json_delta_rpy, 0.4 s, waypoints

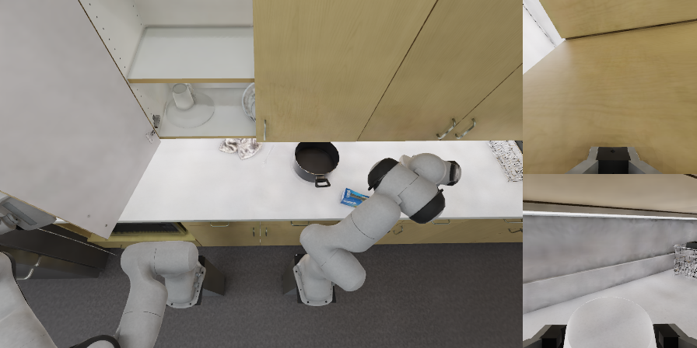R 472 -850 198, 83 -47 -28, -50 -87 -1, 60. L 131 541 570, 56 -80 -22, 9 -21 97, 0. Camera -160 -46 1230, 48 -1 -88, -1 -100 1

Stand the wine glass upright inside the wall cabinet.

{"right": {"position": {"x": -20.2, "y": 48.3, "z": 77.0}, "rotation": {"roll": -0.3, "pitch": 0.1, "yaw": 5.3}, "grip": 0.72}, "left": {"position": {"x": -0.1, "y": -0.1, "z": -0.2}, "rotation": {"roll": 0.0, "pitch": 0.1, "yaw": 0.0}}}
